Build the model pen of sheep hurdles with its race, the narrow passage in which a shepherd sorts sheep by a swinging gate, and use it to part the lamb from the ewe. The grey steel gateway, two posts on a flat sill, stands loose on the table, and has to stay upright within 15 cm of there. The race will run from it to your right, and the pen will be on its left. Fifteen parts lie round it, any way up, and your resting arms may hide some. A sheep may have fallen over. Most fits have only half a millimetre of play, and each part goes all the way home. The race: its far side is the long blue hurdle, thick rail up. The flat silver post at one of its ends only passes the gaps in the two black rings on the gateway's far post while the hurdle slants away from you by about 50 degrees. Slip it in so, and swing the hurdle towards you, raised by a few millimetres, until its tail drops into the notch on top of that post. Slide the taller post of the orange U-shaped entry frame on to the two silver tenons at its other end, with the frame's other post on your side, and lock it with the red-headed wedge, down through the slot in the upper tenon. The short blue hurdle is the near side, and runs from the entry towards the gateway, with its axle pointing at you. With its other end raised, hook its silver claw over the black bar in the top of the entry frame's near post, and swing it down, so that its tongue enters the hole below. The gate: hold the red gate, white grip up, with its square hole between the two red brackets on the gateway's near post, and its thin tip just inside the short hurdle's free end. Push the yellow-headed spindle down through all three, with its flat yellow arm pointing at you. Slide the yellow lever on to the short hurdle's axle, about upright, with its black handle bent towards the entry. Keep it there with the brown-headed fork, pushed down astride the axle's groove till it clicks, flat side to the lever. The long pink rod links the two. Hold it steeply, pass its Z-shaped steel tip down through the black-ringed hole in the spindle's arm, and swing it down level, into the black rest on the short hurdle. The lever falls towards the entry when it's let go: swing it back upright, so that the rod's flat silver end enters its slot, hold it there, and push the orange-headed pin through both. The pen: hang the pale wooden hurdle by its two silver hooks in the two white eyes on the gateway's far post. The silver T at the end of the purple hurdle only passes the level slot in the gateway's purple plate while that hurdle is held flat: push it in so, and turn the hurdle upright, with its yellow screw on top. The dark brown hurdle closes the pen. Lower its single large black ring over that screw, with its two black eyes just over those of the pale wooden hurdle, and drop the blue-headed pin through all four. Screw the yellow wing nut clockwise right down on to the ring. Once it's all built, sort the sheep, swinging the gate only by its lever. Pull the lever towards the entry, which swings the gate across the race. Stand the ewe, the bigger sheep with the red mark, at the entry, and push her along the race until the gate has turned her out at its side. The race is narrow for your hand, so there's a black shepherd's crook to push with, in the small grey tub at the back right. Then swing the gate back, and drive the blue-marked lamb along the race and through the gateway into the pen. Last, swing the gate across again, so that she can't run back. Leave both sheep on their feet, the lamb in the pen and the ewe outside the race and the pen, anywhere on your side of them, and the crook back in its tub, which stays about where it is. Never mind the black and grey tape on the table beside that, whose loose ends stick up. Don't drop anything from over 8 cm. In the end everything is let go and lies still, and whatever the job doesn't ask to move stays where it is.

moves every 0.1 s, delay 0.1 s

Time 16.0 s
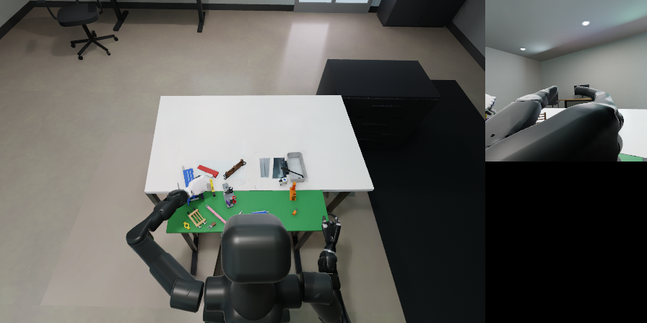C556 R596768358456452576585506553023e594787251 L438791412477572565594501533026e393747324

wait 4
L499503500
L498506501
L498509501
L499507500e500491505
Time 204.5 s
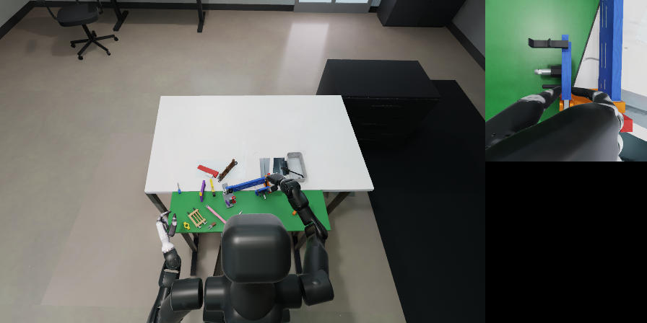C556 R532795408469595493469497595012e581769337 L415769361549480585417460538015e415792254

hold
hold
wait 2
R500500500500500500520
R500500500500500500520
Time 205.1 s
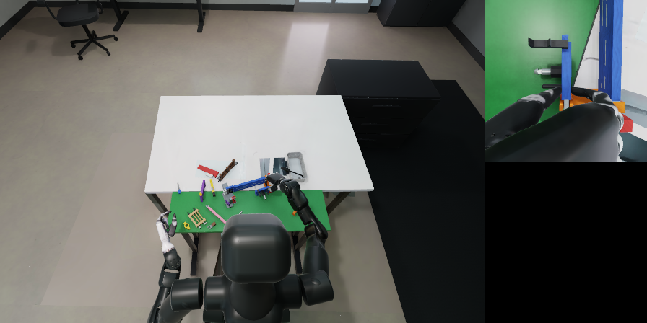C556 R532795408470595493469497595012e581769337 L415769361549480585417460538015e415792254

R500500500500500500511
hold
hold
hold
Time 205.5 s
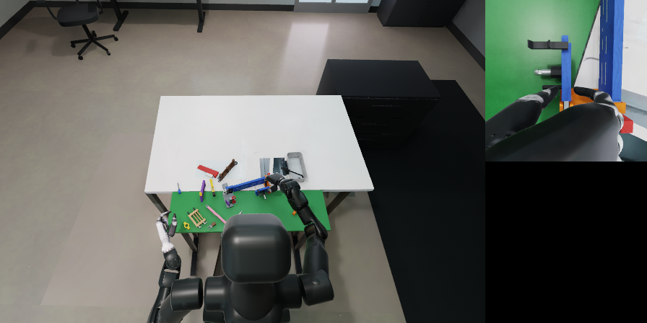C556 R532796408470595493469498595020e581769337 L415769361549480585417460538015e415792254

hold
R502491500
R504483501
R505478502
R505475503
R502483502
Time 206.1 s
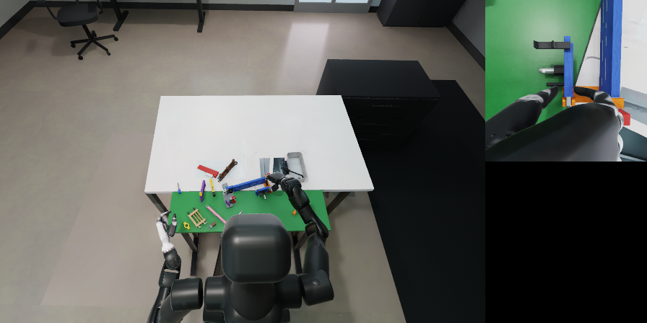C556 R533791408471595491469499595020e582767338 L415769361549480585417460538015e415792254

R500491502
R499497500
R499498500
hold
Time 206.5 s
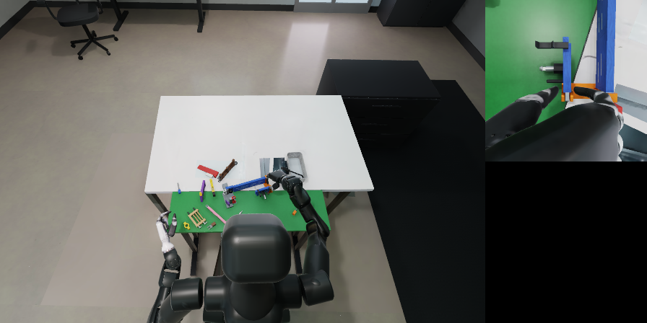C556 R533789408470595492469498595020e582766339 L415769361549480585417460538015e415792254

hold
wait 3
R493493494499496501496
R486487488498493502500
R474484480498488504500
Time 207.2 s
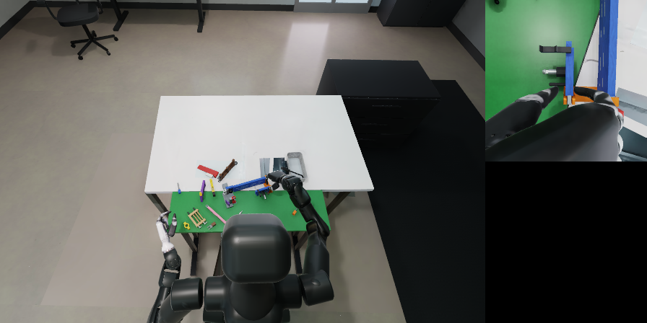C556 R532787406469595489467500594020e582766340 L415769361549480585417460538015e415792254

R465486473498484505500
R459495466496481506500
R454504462495479506500e493502502
R453514462495479506500e492503500
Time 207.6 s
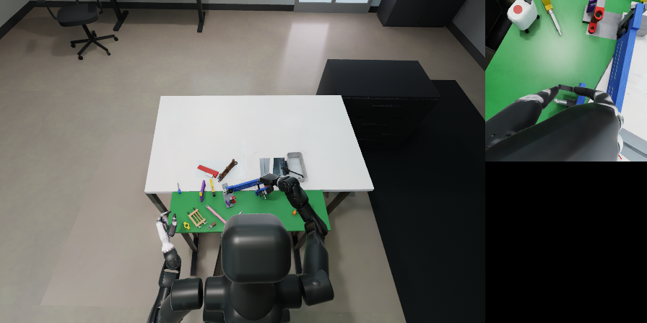C556 R519783395465591477447501585020e580766341 L415769361549480585417460538015e415792254

R456520464496480505500
R459525467496482506500
R460531467495483506500
R470534472495487504500e489509496
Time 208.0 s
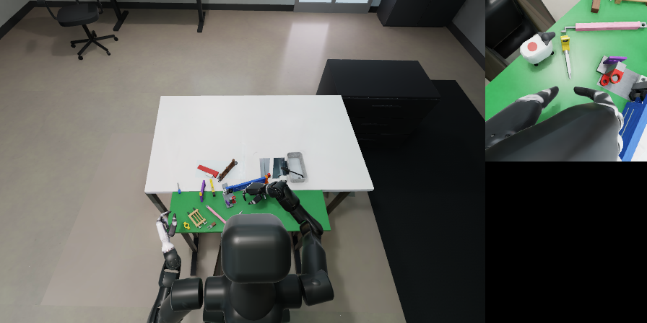C556 R503789382467587464426499567020e575768340 L415769361549480585417460538015e415792254

R477532478496491503500e494506497
R489526488499495500500
R495521493
R498513496
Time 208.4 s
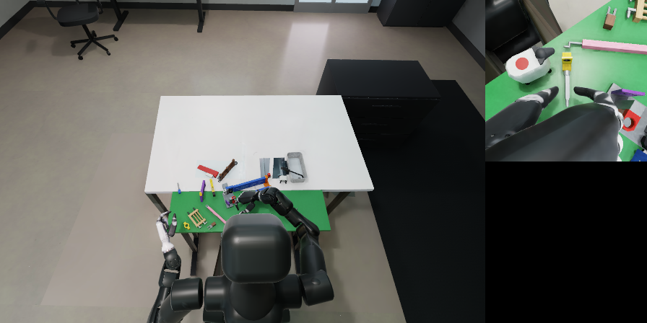C556 R495798375468584457419499559020e572771339 L415769361549480585417460538015e415792254

R499508497
R499504499
R499503499
R500503499
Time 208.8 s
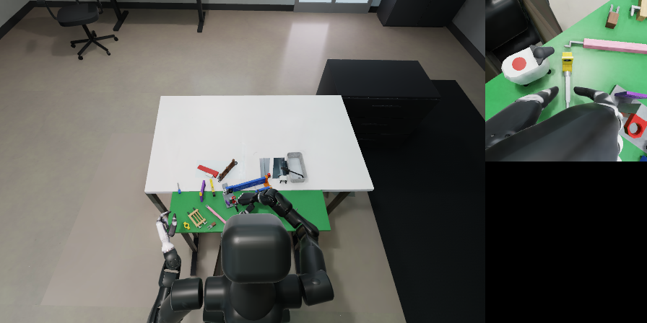C556 R495801374468584457419499559020e572772338 L415769361549480585417460538015e415792254

R500503499
hold
hold
hold
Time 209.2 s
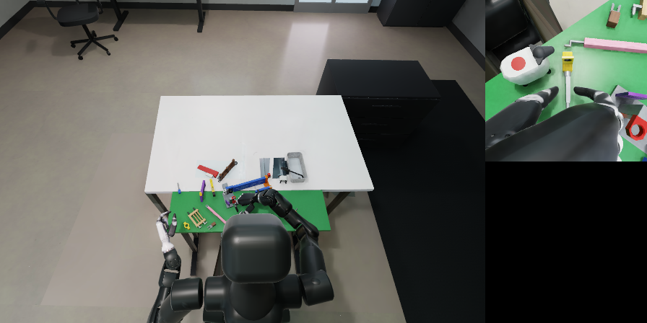C556 R495802374468584457419499559020e572772338 L415769361549480585417460538015e415792254

hold
R499502499
R498505498
R498506497
R499507497
R499507498
